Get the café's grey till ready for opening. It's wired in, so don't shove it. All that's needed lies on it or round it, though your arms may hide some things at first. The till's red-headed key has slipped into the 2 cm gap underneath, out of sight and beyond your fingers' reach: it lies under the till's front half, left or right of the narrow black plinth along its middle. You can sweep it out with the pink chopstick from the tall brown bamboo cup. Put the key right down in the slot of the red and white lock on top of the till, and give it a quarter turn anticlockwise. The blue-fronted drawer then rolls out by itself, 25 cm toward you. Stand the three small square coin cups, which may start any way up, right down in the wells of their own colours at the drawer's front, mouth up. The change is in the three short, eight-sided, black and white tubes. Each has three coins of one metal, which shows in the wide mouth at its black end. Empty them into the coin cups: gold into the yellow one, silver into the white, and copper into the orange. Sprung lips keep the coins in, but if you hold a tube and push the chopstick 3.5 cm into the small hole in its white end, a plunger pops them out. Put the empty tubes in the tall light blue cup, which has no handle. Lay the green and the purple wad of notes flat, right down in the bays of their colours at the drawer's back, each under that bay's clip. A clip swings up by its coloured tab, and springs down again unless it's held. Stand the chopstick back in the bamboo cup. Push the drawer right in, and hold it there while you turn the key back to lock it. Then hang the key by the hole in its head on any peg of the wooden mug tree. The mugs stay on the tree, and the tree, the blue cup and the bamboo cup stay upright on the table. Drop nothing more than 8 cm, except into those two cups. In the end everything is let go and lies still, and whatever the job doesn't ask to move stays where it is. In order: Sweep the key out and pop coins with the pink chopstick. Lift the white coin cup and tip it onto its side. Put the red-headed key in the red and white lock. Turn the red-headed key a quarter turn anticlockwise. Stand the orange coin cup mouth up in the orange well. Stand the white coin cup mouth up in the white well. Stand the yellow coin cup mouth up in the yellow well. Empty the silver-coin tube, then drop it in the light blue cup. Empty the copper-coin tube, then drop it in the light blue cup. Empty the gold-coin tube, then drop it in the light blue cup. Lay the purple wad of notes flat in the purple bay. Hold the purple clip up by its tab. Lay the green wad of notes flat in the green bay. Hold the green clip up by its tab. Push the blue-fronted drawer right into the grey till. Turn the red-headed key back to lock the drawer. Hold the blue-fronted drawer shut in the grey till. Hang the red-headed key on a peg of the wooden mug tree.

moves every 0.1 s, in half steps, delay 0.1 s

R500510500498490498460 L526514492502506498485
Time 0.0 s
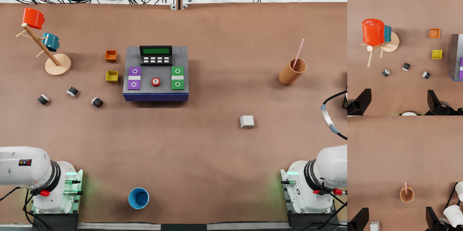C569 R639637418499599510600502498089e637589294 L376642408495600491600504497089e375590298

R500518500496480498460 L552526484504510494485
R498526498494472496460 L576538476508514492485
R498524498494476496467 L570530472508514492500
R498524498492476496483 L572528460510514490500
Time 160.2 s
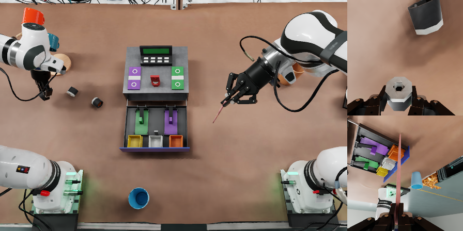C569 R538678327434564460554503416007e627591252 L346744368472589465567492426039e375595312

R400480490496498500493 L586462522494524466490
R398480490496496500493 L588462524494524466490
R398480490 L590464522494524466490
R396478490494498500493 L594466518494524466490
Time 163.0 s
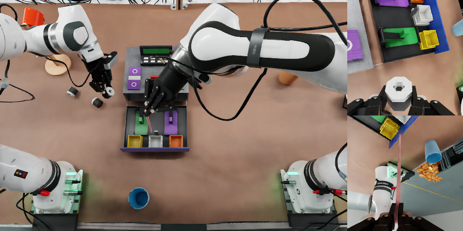C569 R476665314440564451564501423007e617591289 L430722359519585450475456414039e384591302

L596508474494520468490
L578512484494514474490
L580514480494516472490
L584516478492518470490
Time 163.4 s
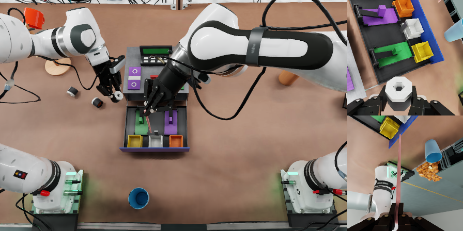C569 R476665314440564451564500423007e617591290 L440722353523581447462457418039e385592302

L592516472492520466490
L598518466492522466490
L600520462492522464490
L594520462490522466490
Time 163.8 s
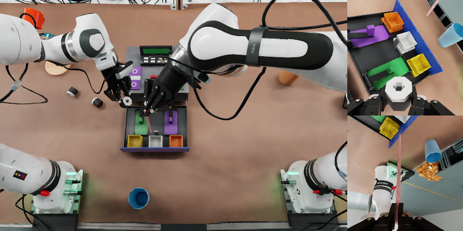C569 R476665314440564451564500423007e617591290 L450722347527577442447461425039e388593304

L590522460490522464490
L590524456490522462490
L582524462492520464490
L578528456490520464490
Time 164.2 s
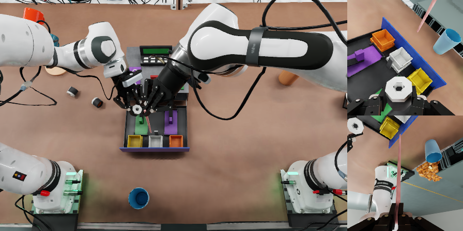C569 R476665314440564451564500423007e617591290 L461724338529570435432468434039e391595307

L578530450490522462490
L570528458490518466490
L566532450490520464490
L564534444490522460490
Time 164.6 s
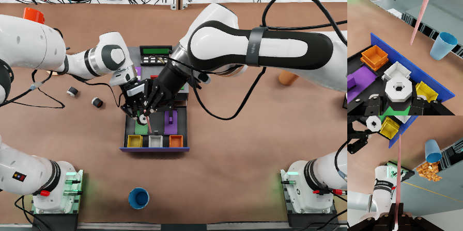C569 R476665314440564451564500423007e617591290 L469727328530564429420476445039e394597311

L554530456490518466490
R502518500 L550534450490518464490
R502532500 L546534448490518464490
R502540500 L544532452490516466490
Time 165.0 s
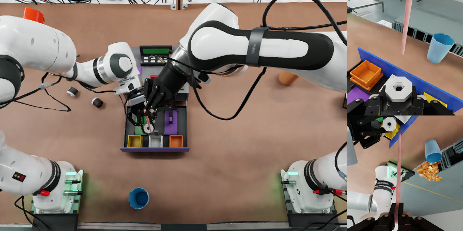C569 R476665314440564451564501423007e617591290 L473730319528557423411487457039e397600315

R500550500 L538538464492510472490
R498554500 L534542476492506478490e512542556
R496554500 L532544488494502482490e508544556
R494544500 L532538500496498484490
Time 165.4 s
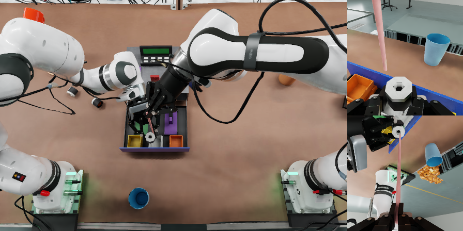C569 R477670314441565453562500422007e617591290 L475734311526551418406495466039e399603319

R494538500498496504493 L528528510498496488490
R492534500498496504493 L522520516498494490490
R492534500498496504493 L520516516498494492490
R492534500498496504493 L520514516500494492490
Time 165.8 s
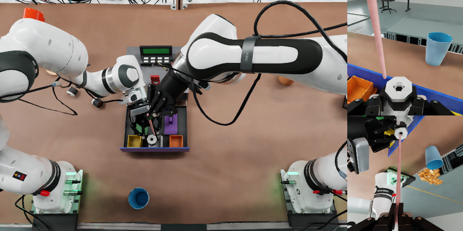C569 R477674314441565453562499422007e616591292 L476736310527550417406497467039e400606322

R492536498498494504493 L520514514500494492490
R492536498500494504493 L518514512498494494490e488518530
R492530500500496504493 L514510506498496494490e488516526
R492524500500496506493 L508506504
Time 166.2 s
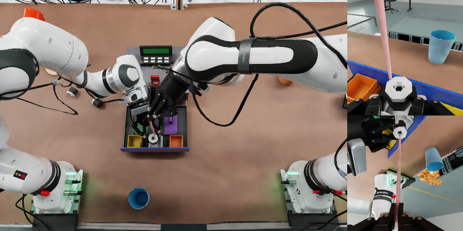C569 R477677314441565453562499422007e615592293 L478737311529549418406499466039e399607324

R494520498500496506493 L502504502
R494516498498496504493
R494514498498496504493
R492514498498496504493 L498496496
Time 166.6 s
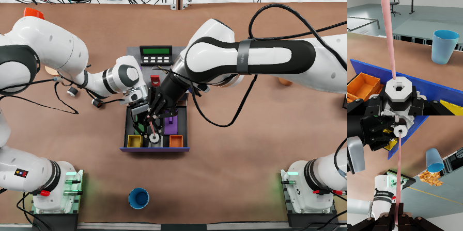C569 R477678314441566453562500422007e615592294 L479738312531548418406501465039e398609326

R492512498498496504493 L496498498
R494508498 L494498498
R494502500 L494498500
R494496500 L494498500
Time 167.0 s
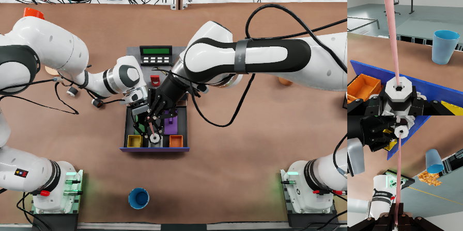C569 R477680314441565451564500423007e615593296 L479738312531548418406501465039e398609326

R494492500 L494498500
R496490498 L494498500
R496492498 L494498500
R498494498 L494498500
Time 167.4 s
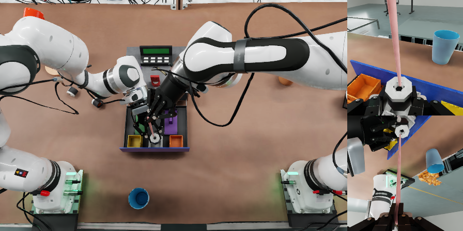C569 R477680314441564451564500423007e614593297 L479738312531548418406501465039e398609326

L494498500
L494498498
L494500498
L494500496
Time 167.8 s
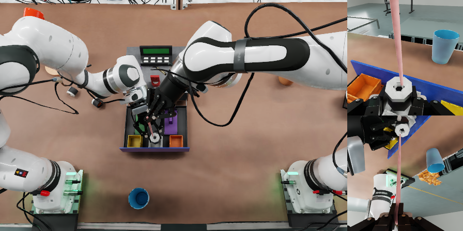C569 R476680314441564451564500423007e614593297 L479738312531548418406501465039e398608326

L496500496
hold
hold
hold
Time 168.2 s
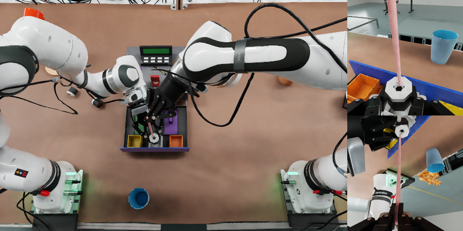C569 R476680314441564451564500423007e614593297 L479738312531548418406500465039e398608326

hold
R504502500
R504504498
R506506496
R508508494
R508516494
R508522496
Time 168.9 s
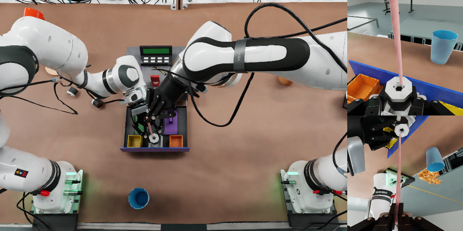C569 R476680313441564451564500423007e614593297 L479738311531548418406500465039e398608326

R508524498
R506526500
R504528500
R502526500
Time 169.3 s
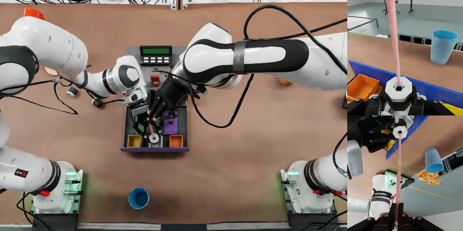C569 R477681313441564451563499423007e614593297 L479738311530548418406500465039e398608325

R502528500
R502530500
R500528500
R500530498
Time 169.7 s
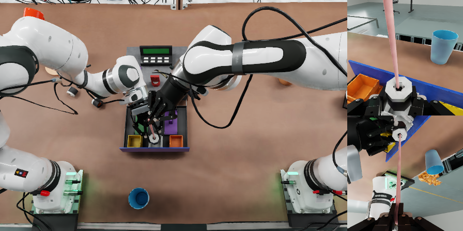C569 R477684313441564451563499422007e614593298 L479738311530549418406500465039e398608325

R500530498
R500530496
R500532496
R500534496
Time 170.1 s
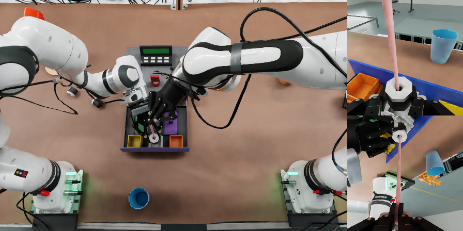C569 R477686314441564451563499422007e614594299 L478738312530549418406500465039e398608325

R500532496
R500532496
R500534496
R500532496
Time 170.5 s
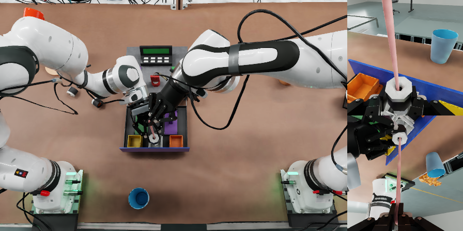C569 R477688314441564451563498422007e613595301 L478738312530549418406500465039e398608325

R502534496
R502534496
R502532496
R502526496
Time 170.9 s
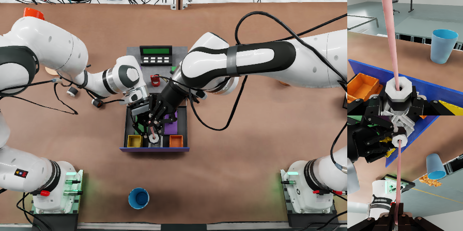C569 R477691314441564451563499422007e613595302 L478738312530549418406500465039e398608325

R502520496
R502516496
R502516496
R502514498
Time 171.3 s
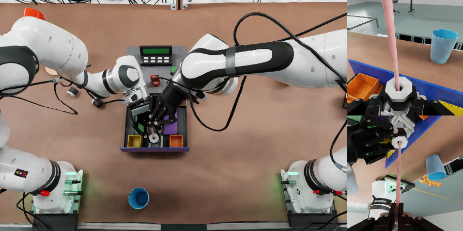C569 R477692313441564451563499423007e612596303 L478738312530549418406500465039e398608325

R500510500
R502510502
R502510502
R502510502
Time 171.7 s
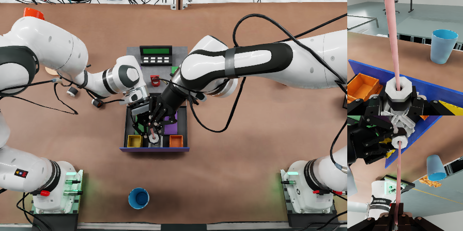C569 R477693313441564451564500423007e612596303 L478738312530549418406500465039e398608325

R514482512
R524456520
R526448522
R528420520
R526400516
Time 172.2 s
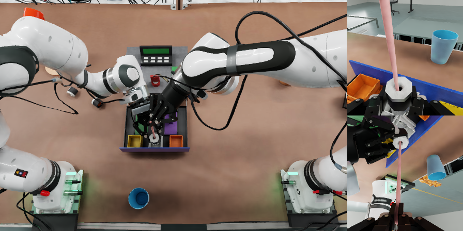C569 R478690314440563451564500423007e613595301 L479738312530549418406501466039e398608325

R524396512 L498504498
R544402506 L498504498e490504510
R566412502 L498504498e488504510
R574428498500504494493 L496504500
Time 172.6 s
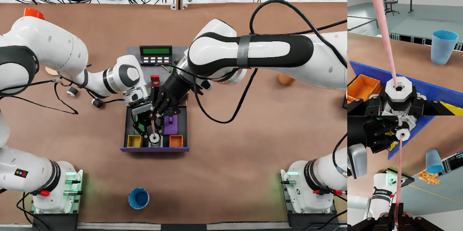C569 R480678316440562450565502424007e616592294 L479737311530548418406501466039e398608325

R592448496502504492493 L494486492500506502490
R606466490502504492493 L494464482502512502490
R610476488502502494493 L498446474502516502490
R614480490504502494493 L496438452502524502490
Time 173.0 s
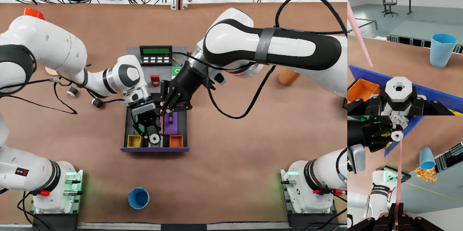C569 R490671316440562449565500424007e620589282 L479735310529547417405500467039e397607325

R614480490504502494493 L490440438504528502490
R612478488504502494493 L486446424504532502490
R612478486504502496493 L480460414504532502490
R610478486 L476470408506532502490
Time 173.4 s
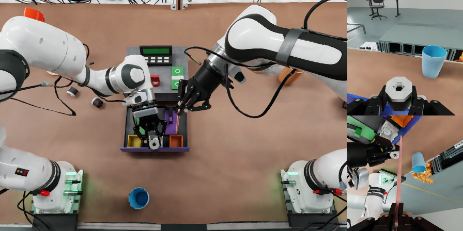C569 R503668315441563450565500424007e624588269 L480726300518546413402500480039e398604320

R610478484 L472478406506530502490
R582482486 L476486434506522502490e500480466
R554486486 L472488436506522500490e498480468
R532492486 L470490434506522500490
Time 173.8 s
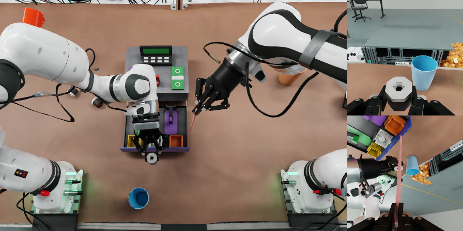C569 R516666315440563451565501424007e627589259 L478723287506547412400500493039e399601315

R520494486 L468492424504524500490
R518494488 L474496446506518500490
R516494492 L472500444506520500490
R512494496 L470502438506522498490
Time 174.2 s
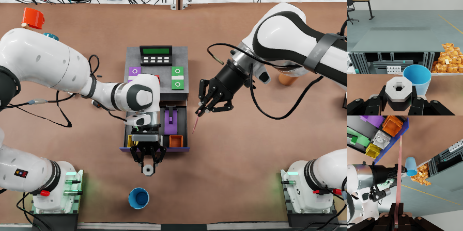C569 R518666314441564451565501424007e628590256 L474722276497546411400499503039e400599312

R508496500 L466504424506526498490
R504498500 L474504442508522496490
L472512444508524496490
L472516450508524494490
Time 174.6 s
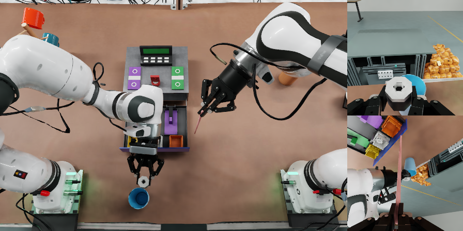C569 R519665313441564451565502424007e628591254 L470722265488545412401498513039e401599310

L472518452508524494490
L476518456506524494490
L482516464506520494490e510502498
L488520476504518492490
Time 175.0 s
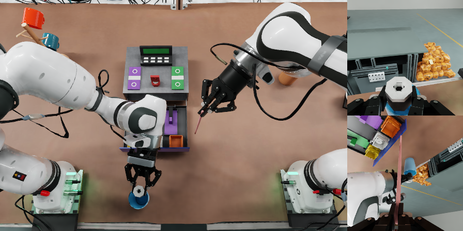C569 R519665313441564451564501423007e628591254 L466723257479546414403497523039e403598308

L492524484504514494490
L496524488500510494490
L500526488498508496490
L502526486498508496490
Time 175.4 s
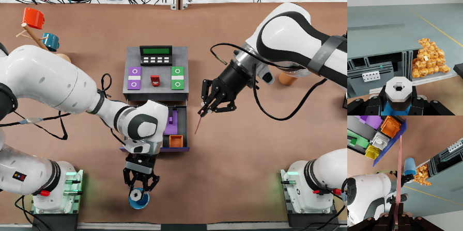C569 R519665313441564451564501423007e628591254 L463725255474549417404498528039e403598307

L504526484496508496490
L504526484496508496490
L506522486498508496490
L508516490498506496490
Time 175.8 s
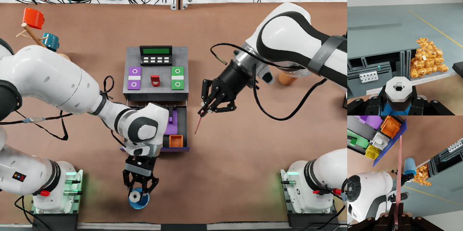C569 R519665313441564451564501423007e628591254 L462728253472549417405498531039e405600309

L510512494498504496490e510518524
L512510496498504496490e510516522
L512510496
L512508496
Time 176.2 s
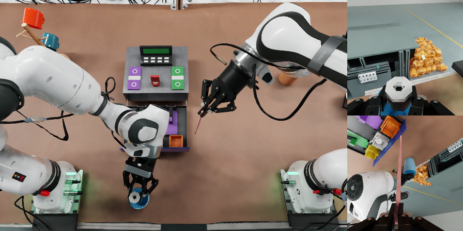C569 R519665313441564451564501423007e628591253 L462729253471549418405498532039e405601310

L512506496
L512502498
L510500498
L506498500
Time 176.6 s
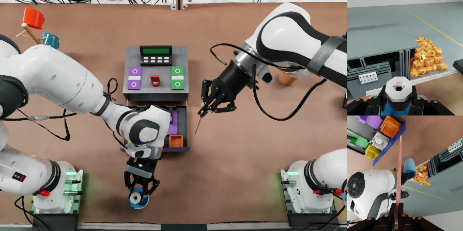C569 R519665313441564451564501423007e628591254 L463730252471549418406499533039e406602312

hold
hold
hold
L496500502
L496500502
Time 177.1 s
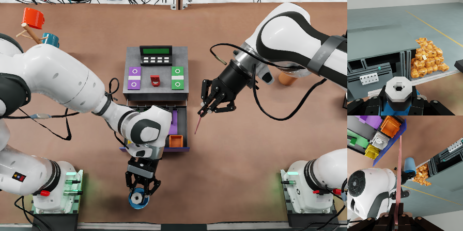C569 R519665313441564451564501423007e628591254 L464729252471548417406500533039e407603313

L496500502
L496500502
L496500502
L496500502
L496500502
L496500502
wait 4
L496500502502500500516
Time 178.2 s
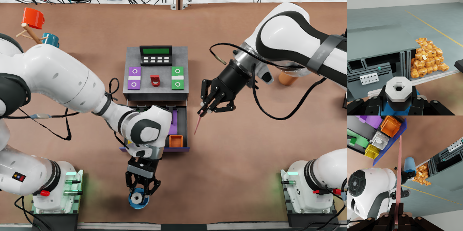C569 R519665313441564451564500423007e628590254 L464729252471548417406500533039e407603313

L496500502502500500516
L498500502502500500516
L498500502502500500511
hold
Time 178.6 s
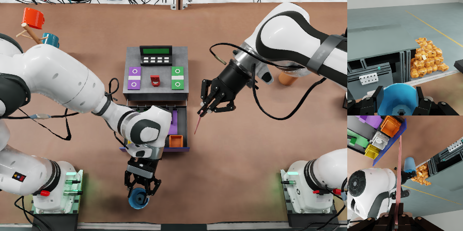C569 R519665313441564451564500423007e628590254 L463730252471548417406500533055e406603313

hold
hold
hold
hold
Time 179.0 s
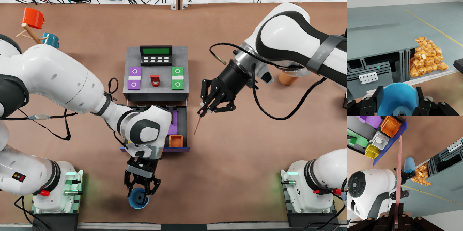C569 R519665313441564451564500423007e628590254 L463730252471549418406500533055e406602312

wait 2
L510470518502492500500
L516442536504486502500
L522440562506478502500
L528446580508472502500
